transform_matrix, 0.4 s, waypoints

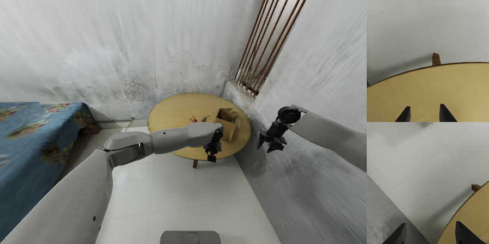R 472 -372 338, -22 14 -97, 54 84 0, 44. L 520 -112 218, 0 -1 -100, 23 97 -1, 25. Base. Camera 156 62 817, 74 0 -67, 0 -100 0
right matrix: -0.816 0.535 -0.217 0.472 0.518 0.845 0.136 -0.372 0.256 -0.002 -0.967 0.338; gripper: 0.044
left matrix: -0.973 0.229 -0.002 0.520 0.229 0.973 -0.008 -0.112 0.000 -0.009 -1.000 0.218; gripper: 0.025
base: 0.000 0.000 0.000

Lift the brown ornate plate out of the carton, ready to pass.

right matrix: -0.817 0.535 -0.217 0.472 0.517 0.845 0.136 -0.372 0.256 -0.001 -0.967 0.338
left matrix: -0.973 0.229 -0.002 0.520 0.229 0.973 -0.009 -0.112 0.000 -0.009 -1.000 0.218
base: 0.020 -0.003 0.000
